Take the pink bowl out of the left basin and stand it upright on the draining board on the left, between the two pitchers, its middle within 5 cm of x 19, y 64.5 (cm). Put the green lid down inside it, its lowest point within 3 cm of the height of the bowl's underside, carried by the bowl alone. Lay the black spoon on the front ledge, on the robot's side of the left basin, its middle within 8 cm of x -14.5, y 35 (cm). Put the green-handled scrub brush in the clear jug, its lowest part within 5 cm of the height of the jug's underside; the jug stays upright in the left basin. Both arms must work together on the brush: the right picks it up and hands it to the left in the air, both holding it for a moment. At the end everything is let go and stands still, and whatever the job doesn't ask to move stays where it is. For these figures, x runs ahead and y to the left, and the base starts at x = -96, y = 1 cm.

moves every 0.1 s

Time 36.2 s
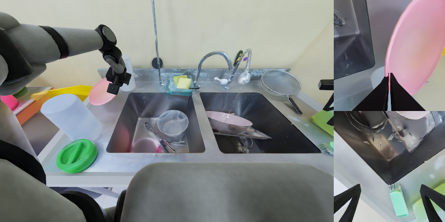C546 R647575312492599508564500576089e607498233 L428582373457586527410456499002e430512287

L493529496487512513499
L493529496488512513499
L493529495488511513499
L494530495489509511499
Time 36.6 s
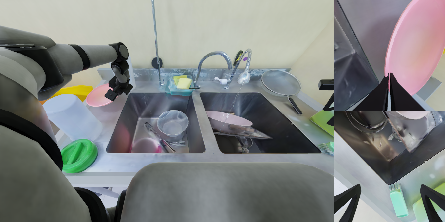C546 R647575312492599508564500576089e607498233 L424593372446581521421442521002e434519293

L495528497491507509499
L497524497493506507499
L499514498496504504499
L500510499498502502499e509499504
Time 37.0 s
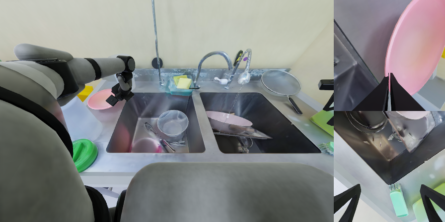C546 R647575312492599508564500576089e607498233 L423602370442579518427439530002e436525296

L500510500e510497504
L500507503
L502505504
L501506503
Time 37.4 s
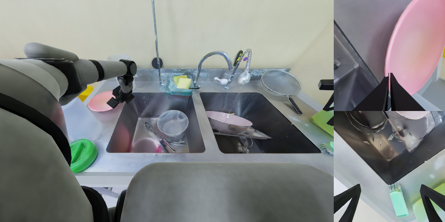C546 R647575312492599508564500576089e607498233 L423606370441579518427439531002e438525296

L499506502
L500508501
L500507501e508500504
L500504502e509498504
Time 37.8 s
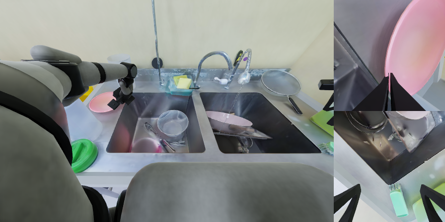C546 R647575312492599508564500576089e607498233 L422608370441578519428438531002e438526297

L502501501
L503500501
L503500502
L503500502
L503499501
L503499501
L503499502
L503500501
L503500501
L503500501
L503500502
L503499502
L503499502
L503499501500500500529
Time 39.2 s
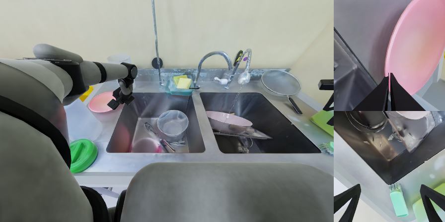C546 R647575312492599508564500576089e607498233 L422608371440578519428438531005e439525297

L503500501500500500529
L503500501500501501522
L501499502500501501505
L501498502
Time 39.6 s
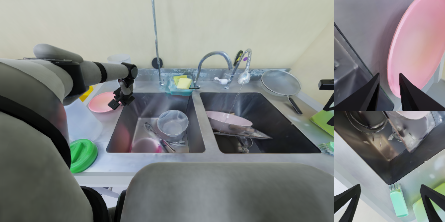C546 R647575312492599508564500576089e607498233 L422609370441579518428438531029e439525297

L502499502
L502499501
L508489499
L514478497
L517471491501500499500
L516469485501499497500
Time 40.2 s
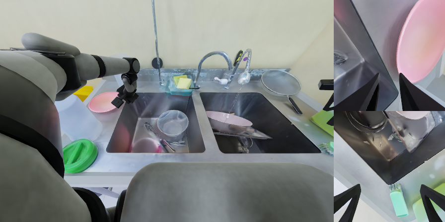C546 R647575312492599508564500576089e607498233 L431603368445582519424442531029e438520295

L505481473501496493500
L500492468503495489500
L496498472503495491500
L495499470501495491500
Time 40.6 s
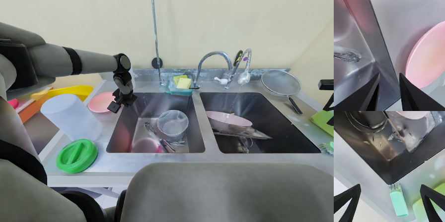C546 R647575312492599508564500576089e607498233 L433601356457589517415454526029e429513285

L499498469502495489500
L501499468502496488500
L498497468501496489500
L499495466500496489500
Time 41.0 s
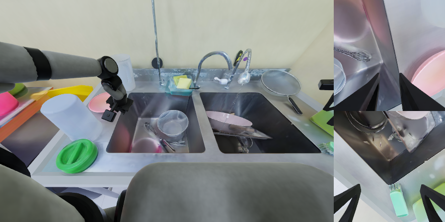C546 R647575312492599508564500576089e607498233 L434601343471594516408468521029e422509273

L500495463500496488500
L497496475501497493500
L495494476500497494500
L498492471500498493500
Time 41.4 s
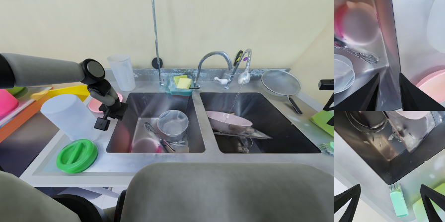C546 R647575312492599508564500576089e607498233 L435600331483598515403481517029e417506262

L499491463499498491500
L495493474499498494500
L493491477499498495500
L495490470498499495500
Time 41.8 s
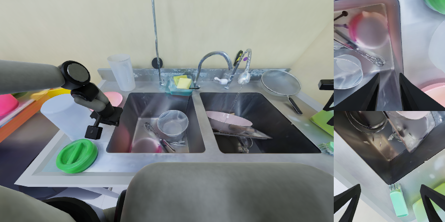C546 R647575312492599508564500576089e607498233 L435597320494599513401492515029e415503250

L496489463498499493500
L493491473499499496500
L491491474498498497500
L490491469497498496500
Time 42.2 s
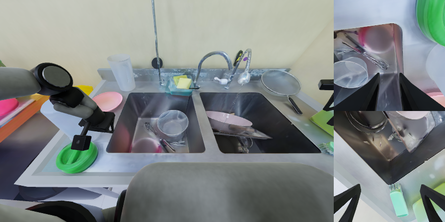C546 R647575312492599508564500576089e607498233 L434594309502599511401501513029e415502239

L489489463497498494500
L489492474498498497500
L482493481497497499500
L473494481496496501500
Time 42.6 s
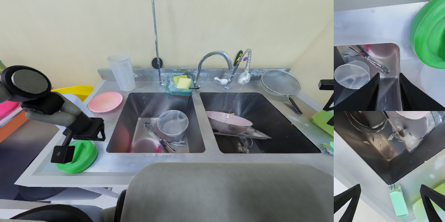C546 R647575312492599508564500576089e607498233 L430591299507599507401507509029e415502229

L465493479496494501500
L472494485498495502500
L473496490497495503500
L470497493496495503500
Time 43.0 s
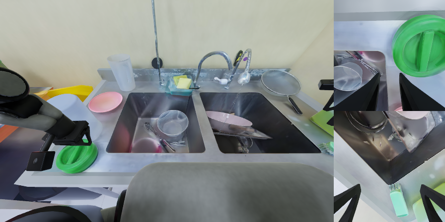C546 R647575312492599508564500576089e607498233 L419590294506600504400506502029e416502224

L466498493496494504500
L473498494497496503500
L483499495497498502500
L486504496498498502500
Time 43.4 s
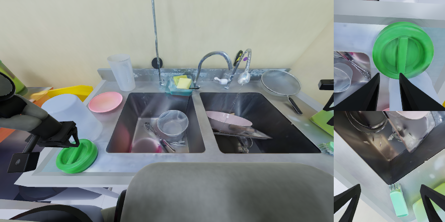C546 R647575312492599508564500576089e607498233 L410590292503600502400503496029e416502225

L490507497498499502500
L491509497
L492508499499499502500
L493507499
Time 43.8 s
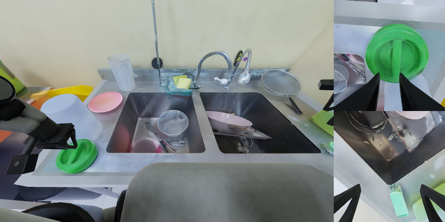C546 R647575312492599508564500576089e607498233 L408592291502600501400502494029e416502225

L492507498
L493507498498499502500
L494507498
L495505499
